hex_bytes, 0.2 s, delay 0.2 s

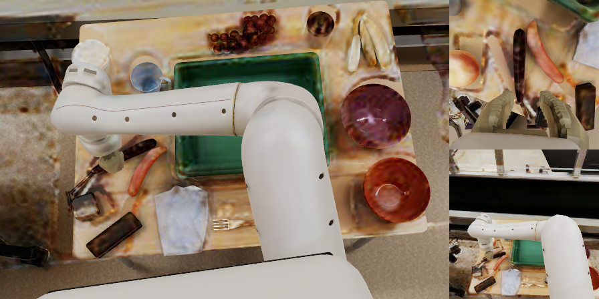R -241 1165 370, 0 100 1, 47 1 -88, 47. Camera 1250, 0 95 31, 100 0 0

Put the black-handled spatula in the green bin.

7E07F28357FC8007E3B24
